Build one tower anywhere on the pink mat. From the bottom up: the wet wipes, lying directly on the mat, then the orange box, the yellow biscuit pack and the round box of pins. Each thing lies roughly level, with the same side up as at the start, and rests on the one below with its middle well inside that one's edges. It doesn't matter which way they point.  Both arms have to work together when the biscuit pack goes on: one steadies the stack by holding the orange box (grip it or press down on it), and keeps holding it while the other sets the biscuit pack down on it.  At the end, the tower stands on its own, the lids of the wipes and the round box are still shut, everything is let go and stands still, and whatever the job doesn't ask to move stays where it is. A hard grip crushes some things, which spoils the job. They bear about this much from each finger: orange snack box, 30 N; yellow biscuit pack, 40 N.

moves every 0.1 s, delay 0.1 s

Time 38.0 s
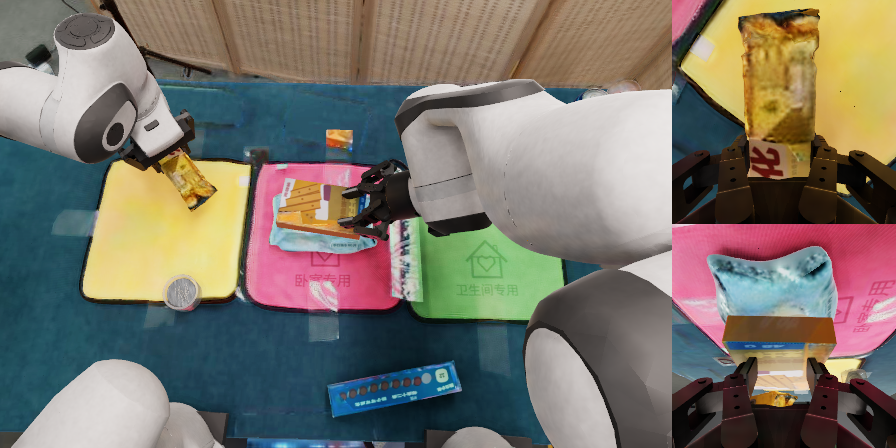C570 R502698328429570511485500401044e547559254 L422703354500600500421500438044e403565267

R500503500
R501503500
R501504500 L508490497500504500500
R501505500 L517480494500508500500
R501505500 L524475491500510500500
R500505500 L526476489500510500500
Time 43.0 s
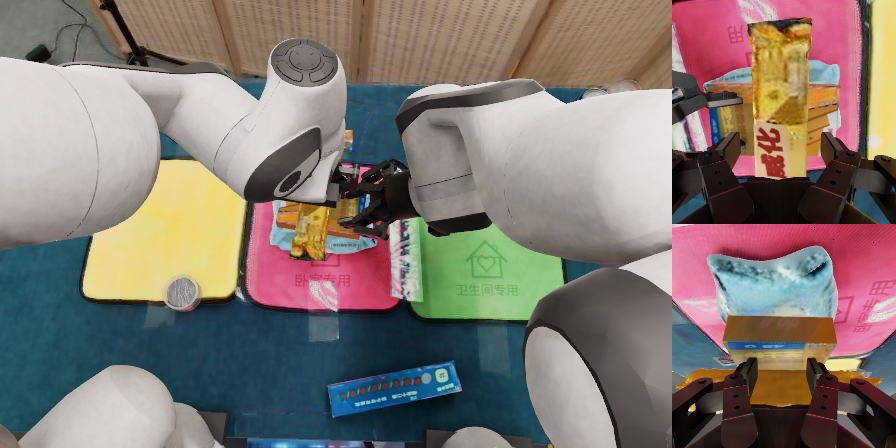C570 R502698328429570511485500401044e547559255 L489687330500600501401500515070e430555255

R501505500 L492488493e465500501
R501505500 L491479497e444502507
R501505500 L480485491498499499500
R501505500 L473500479497499501500
R501505500 L472505476497499502500
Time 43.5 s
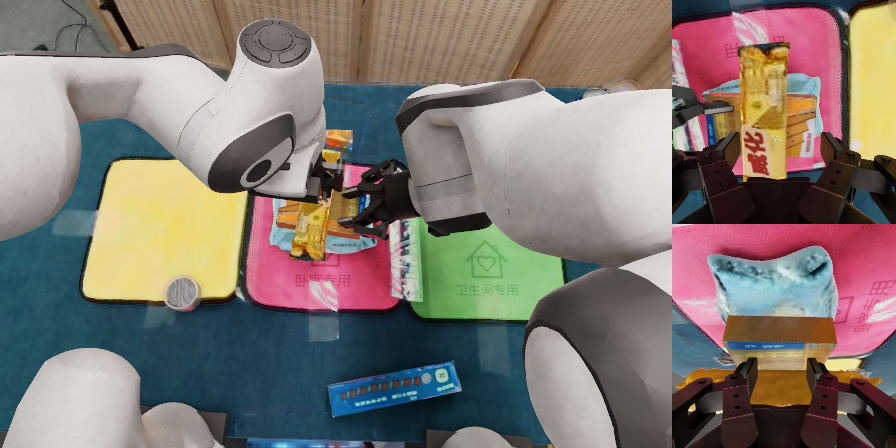C570 R502698328429570511485500401044e547559255 L482681326500600497401501515070e417555252

R501505500 L472501479497499501500
R501505500 L470500480497499500500
R501505500 L471503479498499500500
R507498499 L471504478497499500500
R512491499 L471504479497499501500
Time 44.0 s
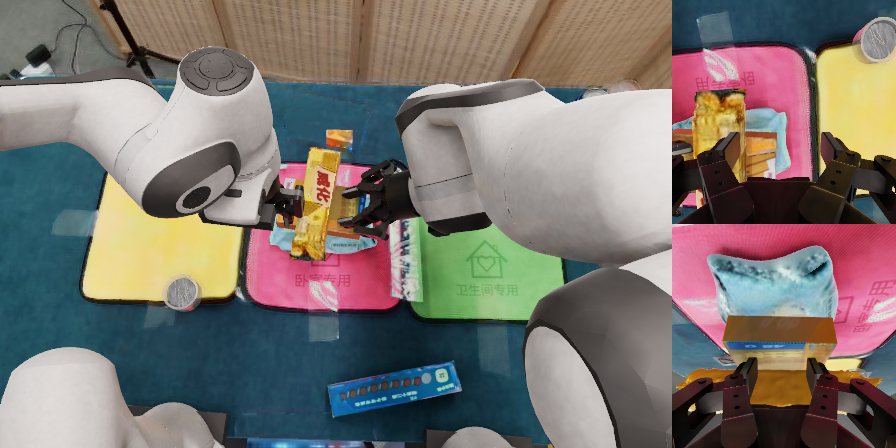C570 R502698328429570511485500401044e547559254 L467682316500600492401501512070e400558245

R517486498 L473503480497499501500
R522481497 L472507480497499500500e474511481
R525480497 L472510480497500500500e476512482
R527480498 L473511481497500500500
R528481498 L474514481497499501500
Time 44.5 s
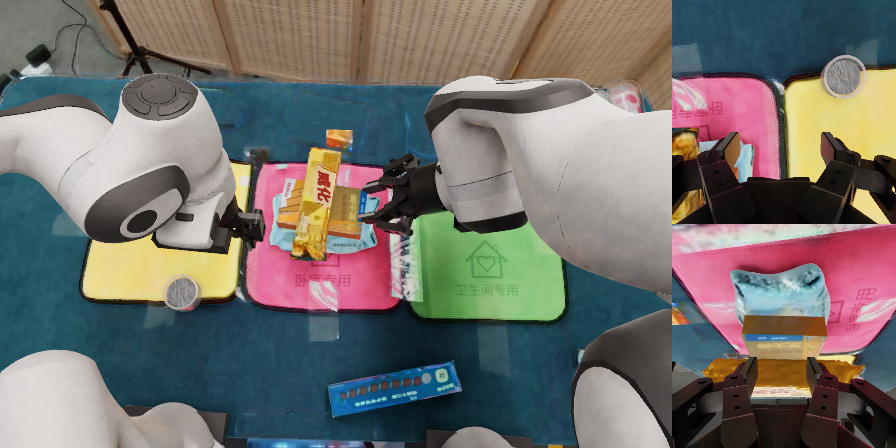C570 R512690328430570511484500401044e551555247 L453685307499599487401501510070e388563236

R528484497 L474516481497499501500
R529485498 L475518482497499500500
R524487498 L476517483497499499500
R518490498 L478516485e491507490
R513493498 L482514487498500500500e491506493
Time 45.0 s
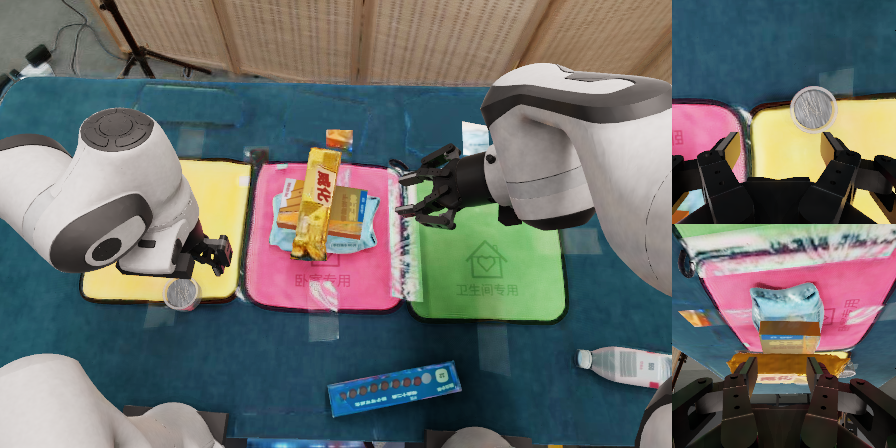C570 R526682327429570511484500401044e556553239 L439693298499598481400500508070e384565229

R511493499 L487511489
R507495499 L492506493
R503498499 L493505494499500501500
L493506494
L491507494
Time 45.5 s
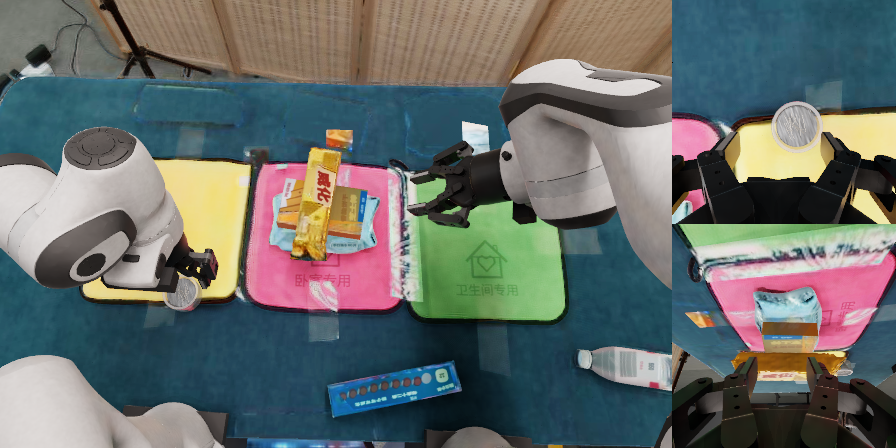C570 R530680327429570511484500401044e557553237 L434698294498598479400500507070e382567226

L493505495499500500500e494505497
L494505494e493505497
L495504495
L495504495499500500500
L495504495
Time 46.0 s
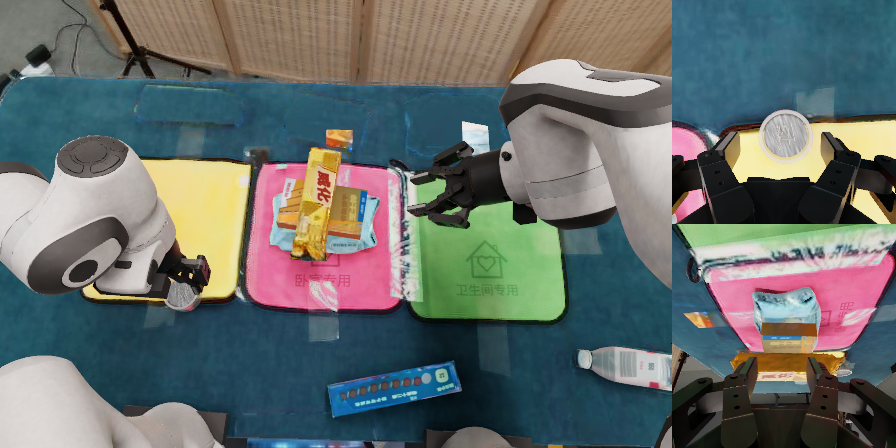C570 R530680327429570511485500401044e557553237 L430700292498598478400500507070e380568225

L497503497
L499501498
hold
hold
L499509500500500500515
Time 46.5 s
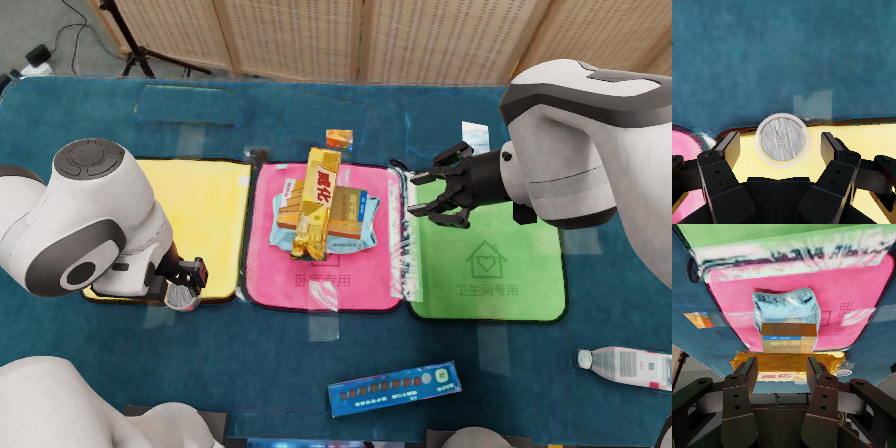C570 R530680327429570511485500401044e557553237 L430701292498597478400500507070e381567226

L499518501500500500515
L500524502500500500512
L501520503
L500516503e501500522
L499512501501500500500e496504513
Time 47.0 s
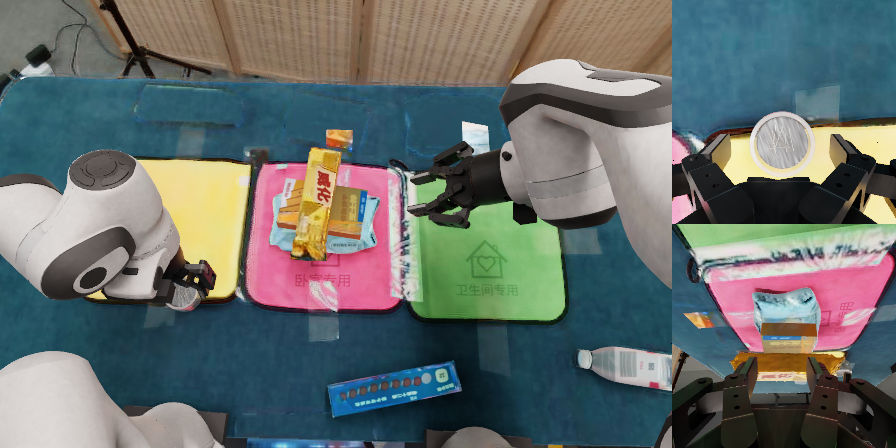C570 R530680327429570511485500401044e557553238 L430709292498597478400500507085e385565236

L499510501
L500508500
L500508500
L500508502
L499508501
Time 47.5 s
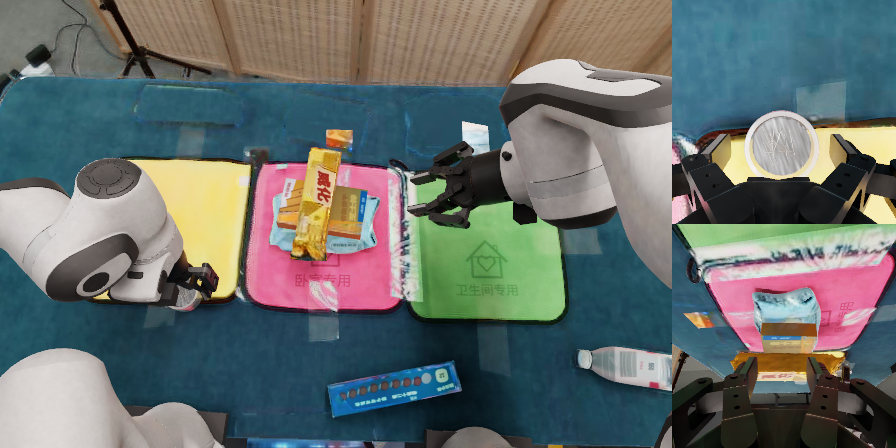C570 R530680327429570511485500401044e557553238 L430713293499598479400500507085e384566242

L499508501
L499506500e494505504
L499503501e494504501
hold
hold
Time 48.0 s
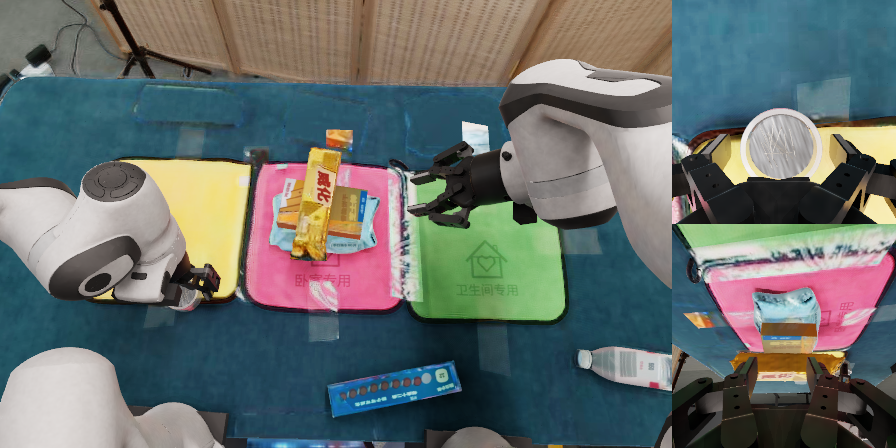C570 R530680327429570511485499401044e557553238 L429716293499598479400500507085e383567245

hold
L500500499501500500460
L500501499501500500460
L500501499500500500460
L500501500500500500467
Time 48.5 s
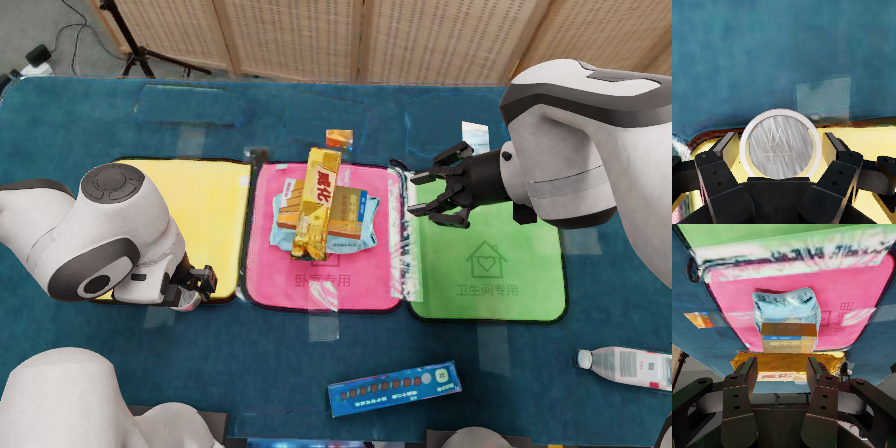C570 R530680327429570511485499401044e557553238 L429716293499598479400500507068e383567245

L500501501500500500476
L500500500500500500481
L500493500500500500481e495501490
L500487500500500500481e495500481
L501469500
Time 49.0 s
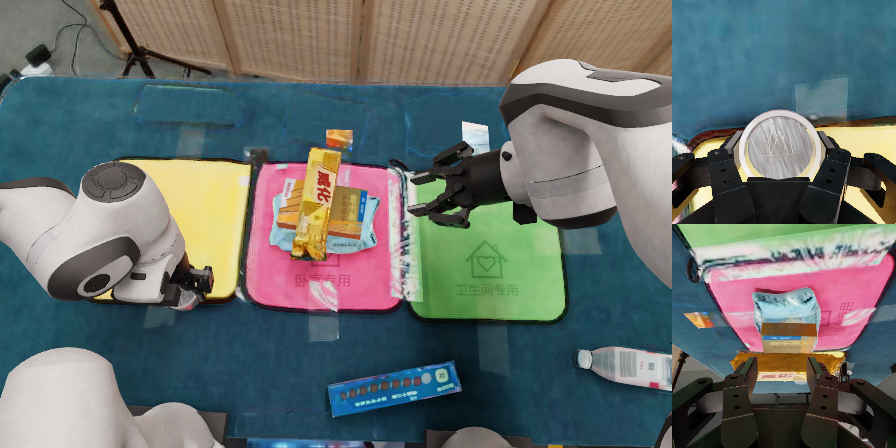C570 R530680327429570511485499401044e557553238 L429715293498598479400499507059e382567243

L501456498
L500468498
L500490498
L502503499
L502501502
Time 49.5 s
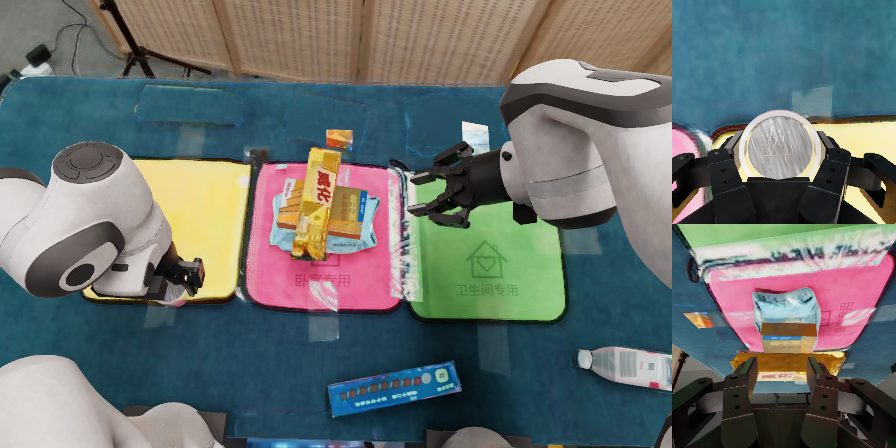C570 R530680327429570511485499401044e557553238 L429703293499598479400500507059e380568227

hold
hold
hold
hold
L507490505
L515481509
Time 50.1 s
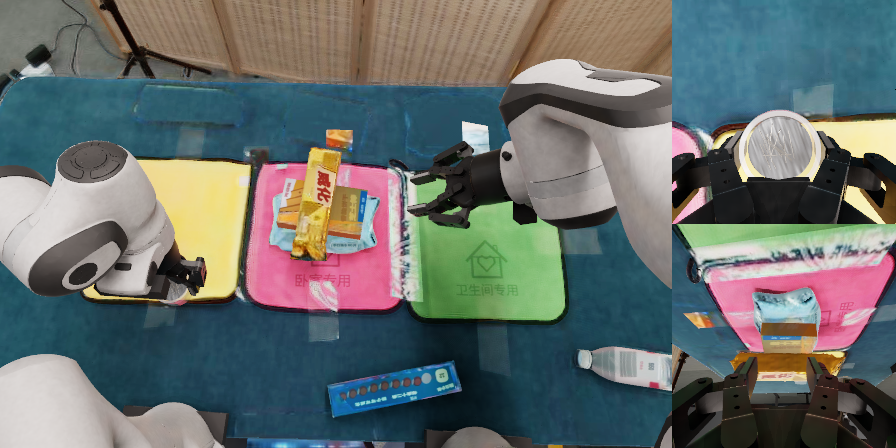C570 R530680327429570511485499401044e557553238 L430702293498598479400500507059e380568228

L525467515
L529462518
L535461522
L537466523e500500527
L535478521e506497532
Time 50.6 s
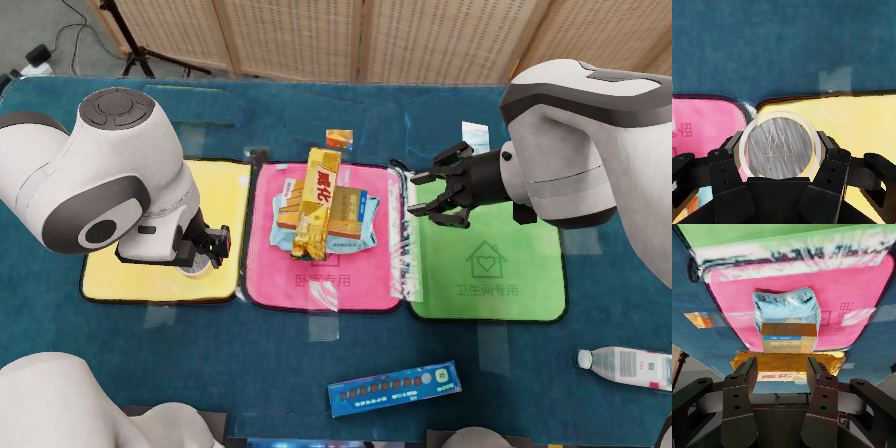C570 R530680327429570511485499401044e557553238 L444686302499598480400500507059e379569232

L530487518
L528493517
L530496519
L532498520
L531501520
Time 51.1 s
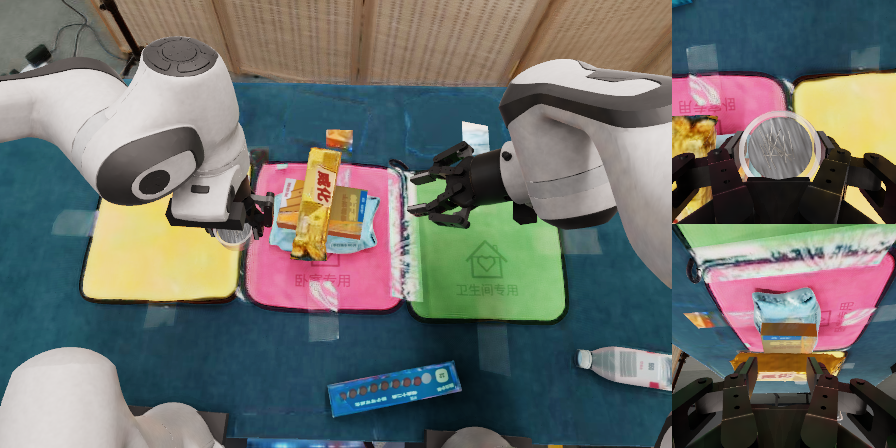C570 R530680327429570511485499401044e557553238 L460681312498598480400500507059e386565246

L518500512
L518501512
L523501514
L533501520
L523500512
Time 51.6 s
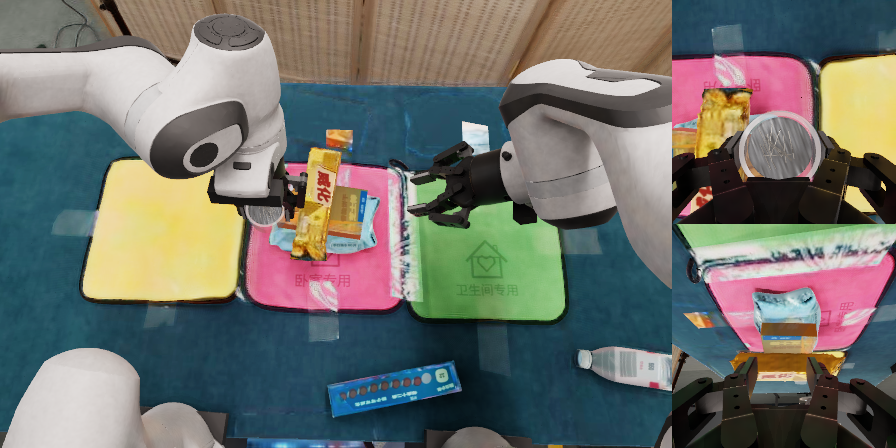C570 R530680327429570511485499401044e557553238 L472681319499598480400500507059e398563257

L519501512
L518503513
L525501516
L523499511
L511500506
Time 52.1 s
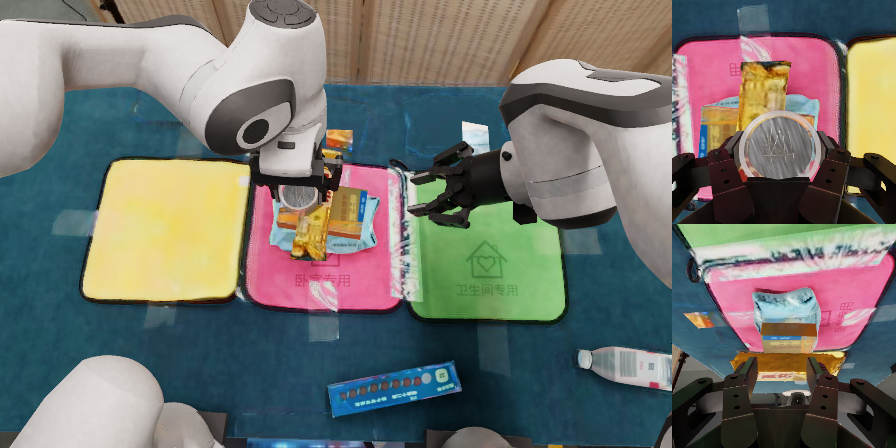C570 R530680327429570511485499401044e557553238 L484682326498598480400500507059e408562266

L505505504
L505508503
L508509503
L507507503
L505506502
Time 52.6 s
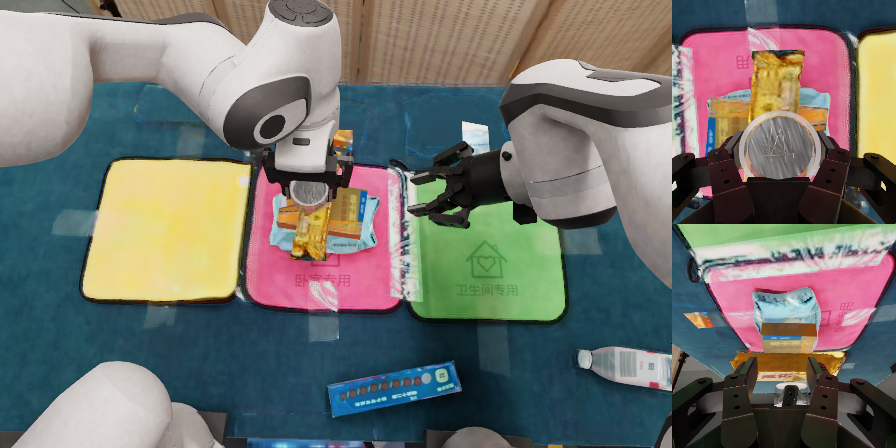C570 R530680327429570511485499401044e557553238 L487685328498598479400500507059e411564271

L505506502
L505506502
L506506503
L504503502
L502501500
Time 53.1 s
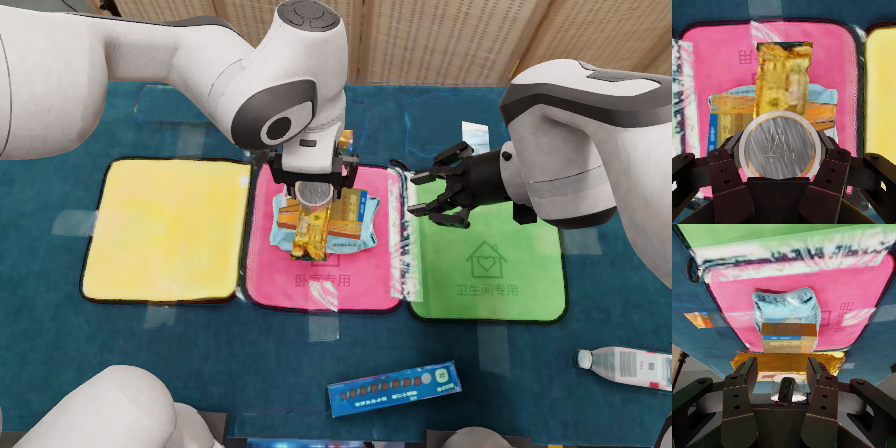C570 R530680327429570511485499401044e557553238 L489687329498598479400500507059e412566274

hold
hold
L501500499500500500526
L501499499500500500526
L501499499500500500526
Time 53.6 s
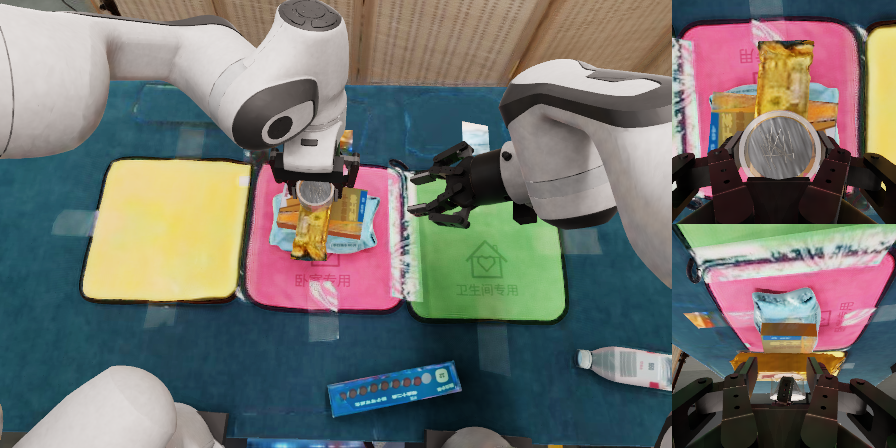C570 R530680327429570511485499401044e557553238 L489687330498598479400500507063e412566274

L500499499500500500518
L499490500500500500509
L500481500
L500465500
L500456499
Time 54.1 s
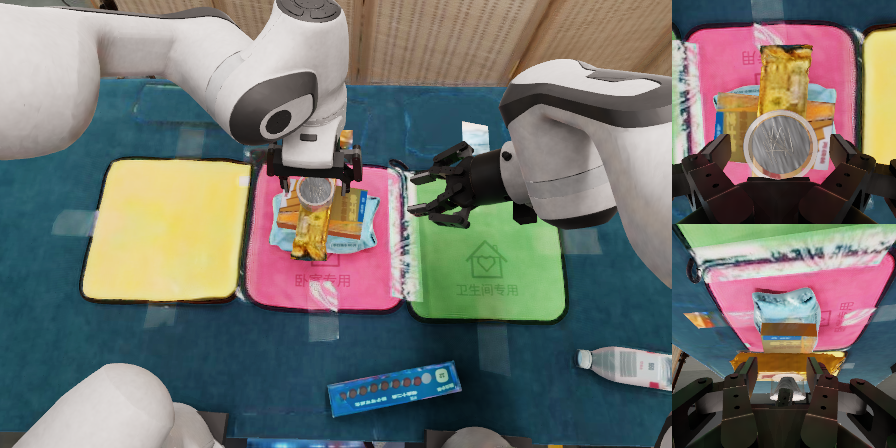C570 R530680327429570511485499401044e557553238 L489682330499598480400500507085e411564271

L500452499
L499454499
L500475498e501494488
L500492498e503496494
L501504498
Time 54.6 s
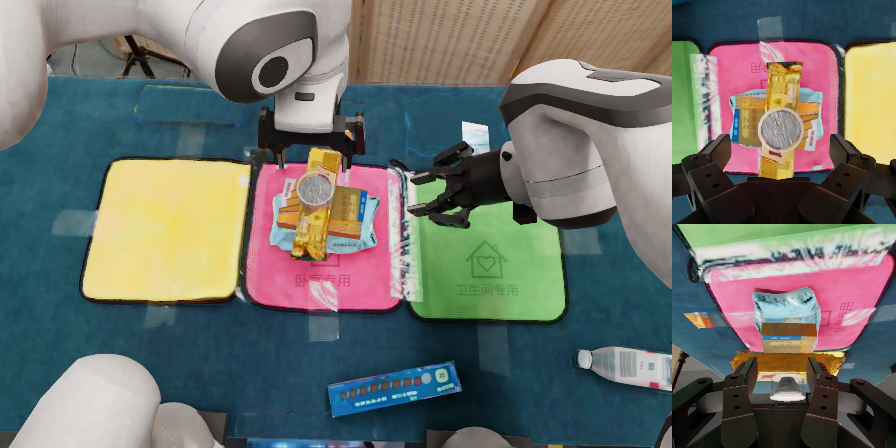C570 R530680327429570511485499401044e557553238 L489663330498598480400500507085e410560263

L502501500
hold
hold
hold
hold
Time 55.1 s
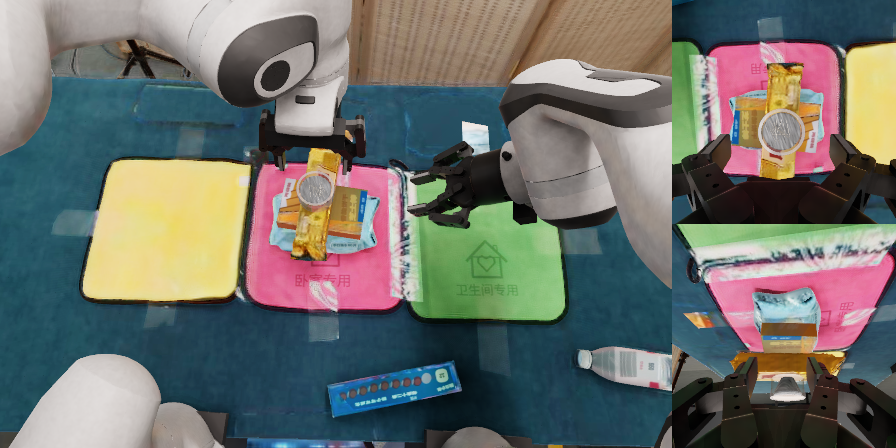C570 R530680327429570511485499401044e557553238 L489664329499598480400500507085e411560262

hold
hold
hold
hold
hold
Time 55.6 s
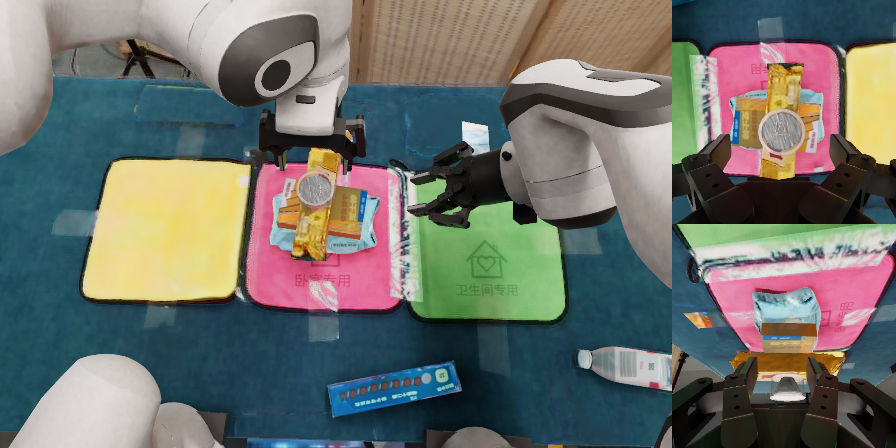C570 R530680327429570511485499401044e557553238 L489664329498598480400500507085e411560262

hold
hold
hold
hold
hold
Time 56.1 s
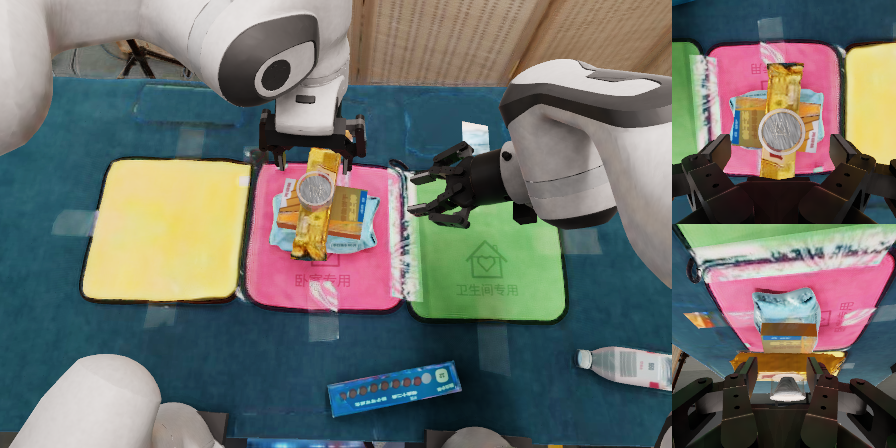C570 R530680327429570511485500401044e557553238 L489664329498598480400500507085e411560262

hold
hold
hold
hold
hold
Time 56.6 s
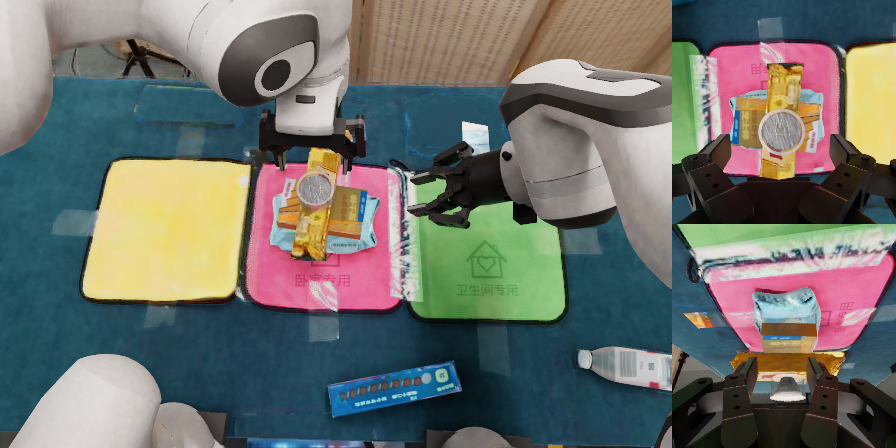C570 R530680327429570511485500401044e557553238 L489664329498598480400500507085e411560262

done
